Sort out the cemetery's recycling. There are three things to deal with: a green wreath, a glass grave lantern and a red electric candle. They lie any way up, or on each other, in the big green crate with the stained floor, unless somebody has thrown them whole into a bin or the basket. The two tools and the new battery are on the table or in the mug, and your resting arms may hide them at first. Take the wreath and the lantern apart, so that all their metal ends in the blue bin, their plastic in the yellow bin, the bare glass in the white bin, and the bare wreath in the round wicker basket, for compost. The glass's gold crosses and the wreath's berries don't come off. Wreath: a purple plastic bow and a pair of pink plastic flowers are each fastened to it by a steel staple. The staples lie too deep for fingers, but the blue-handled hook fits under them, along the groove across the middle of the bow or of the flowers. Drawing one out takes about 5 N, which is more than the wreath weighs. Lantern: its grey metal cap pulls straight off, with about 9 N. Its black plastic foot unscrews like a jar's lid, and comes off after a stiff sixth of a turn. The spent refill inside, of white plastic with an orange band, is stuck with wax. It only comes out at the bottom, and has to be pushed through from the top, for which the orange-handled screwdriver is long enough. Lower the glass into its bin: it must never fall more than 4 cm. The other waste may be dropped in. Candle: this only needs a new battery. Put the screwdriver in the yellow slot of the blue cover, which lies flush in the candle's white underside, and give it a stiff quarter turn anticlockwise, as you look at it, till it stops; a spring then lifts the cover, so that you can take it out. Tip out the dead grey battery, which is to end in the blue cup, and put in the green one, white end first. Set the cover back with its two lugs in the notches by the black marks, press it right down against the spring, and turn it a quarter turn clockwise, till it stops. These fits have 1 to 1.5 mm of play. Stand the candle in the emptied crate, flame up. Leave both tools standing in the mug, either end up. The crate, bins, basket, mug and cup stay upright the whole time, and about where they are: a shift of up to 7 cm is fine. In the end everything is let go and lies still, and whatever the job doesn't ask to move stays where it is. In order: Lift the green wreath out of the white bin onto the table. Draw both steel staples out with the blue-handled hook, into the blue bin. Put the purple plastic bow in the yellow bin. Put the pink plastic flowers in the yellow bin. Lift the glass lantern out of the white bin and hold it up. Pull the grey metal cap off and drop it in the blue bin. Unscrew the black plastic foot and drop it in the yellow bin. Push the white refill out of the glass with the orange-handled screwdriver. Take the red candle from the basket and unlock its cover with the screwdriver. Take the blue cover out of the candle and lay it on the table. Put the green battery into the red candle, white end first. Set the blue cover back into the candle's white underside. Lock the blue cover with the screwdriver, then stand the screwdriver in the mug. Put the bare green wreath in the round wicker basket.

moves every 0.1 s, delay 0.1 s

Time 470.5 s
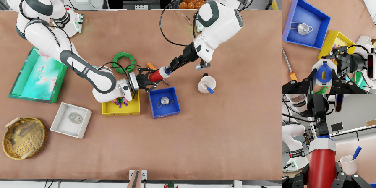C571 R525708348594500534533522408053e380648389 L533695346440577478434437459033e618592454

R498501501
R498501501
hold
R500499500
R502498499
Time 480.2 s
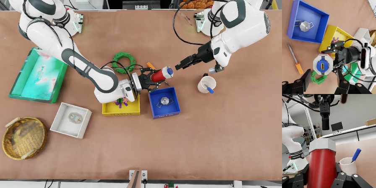C571 R528705346594501535534523409053e383649390 L543683344435575493433438459055e622592455

L507498511502499498500
L507498511502499498500
L507498510
L506497509
L504498506
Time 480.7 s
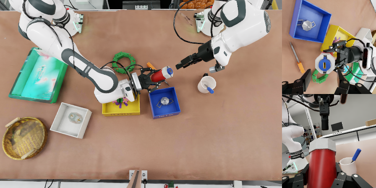C571 R528705346594501535534523409053e383649390 L544683345436576493432440458055e623591455

L503499504
L502500502
L502500501
L502500501
L491503511505501495500
L481506521509502490500
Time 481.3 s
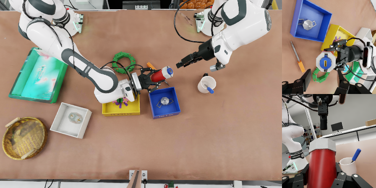C571 R528705346594501535534523409053e383649390 L544683347436577494432440458055e623591457

L470506528512502486500
L461503529513502484500
L460500527512502482500
L462500524511501481500
L466498522509500479500
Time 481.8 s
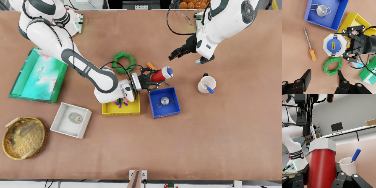C571 R528705346594501535534523409053e383649390 L537684361453588507421462452055e621591457

L468495521508499478500
L470491522505499476500
L471488522504498475500
L472489521501498475500
L472491520499497476500
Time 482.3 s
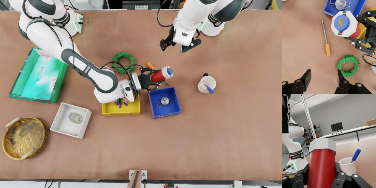C571 R528705346594501535534523409053e383649390 L530681373483598513415492448055e616592455

L473498517496497477500
L473503516494497477500
L474509513491497478500
L474514512488497479500
L474520510486498481500
